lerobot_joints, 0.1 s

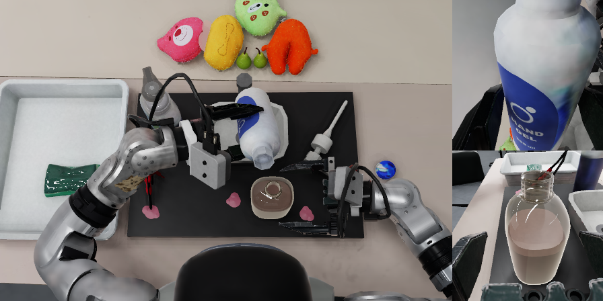R joints -1 -64 22 -16 45 -8 58, 193 -58 83, 3 97 -22, 100 -3 0, 81. L joints -35 46 -27 -22 -8 -6 -41, 271 -9 180, 27 -95 -17, -60 -3 -80, 55. Camera 3 3 849, 33 4 -94, 2 -100 -4
{"right_j1.pos": -1.3, "right_j2.pos": -63.6, "right_j3.pos": 22.1, "right_j4.pos": -15.9, "right_j5.pos": 44.5, "right_j6.pos": -8.3, "right_j7.pos": 57.6, "right_grip.pos": 99, "left_j1.pos": -35.0, "left_j2.pos": 45.9, "left_j3.pos": -27.2, "left_j4.pos": -21.5, "left_j5.pos": -7.9, "left_j6.pos": -5.6, "left_j7.pos": -41.0, "left_grip.pos": 67}

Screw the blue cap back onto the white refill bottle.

{"right_j1.pos": 4.8, "right_j2.pos": -69.5, "right_j3.pos": 15.2, "right_j4.pos": -11.6, "right_j5.pos": 51.4, "right_j6.pos": -13.7, "right_j7.pos": 64.3, "right_grip.pos": 99, "left_j1.pos": -37.9, "left_j2.pos": 51.6, "left_j3.pos": -20.7, "left_j4.pos": -25.9, "left_j5.pos": -34.4, "left_j6.pos": 14.1, "left_j7.pos": -50.3, "left_grip.pos": 47}
